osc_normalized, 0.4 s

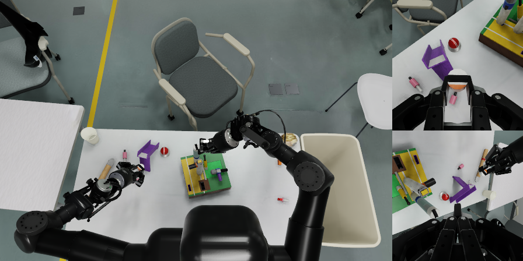R 386 34 370, -5 62 -78, -2 78 62, 0. L 346 297 211, 53 -29 -79, -59 -80 -10, 28. Camera 28 29 1372, 41 3 -91, 6 -100 0

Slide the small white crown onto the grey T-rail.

[0.000, 0.000, 0.000, 0.000, 0.000, 0.000, 1.00, -0.004, -0.273, 0.108, -0.026, 0.022, -0.216, 1.00]
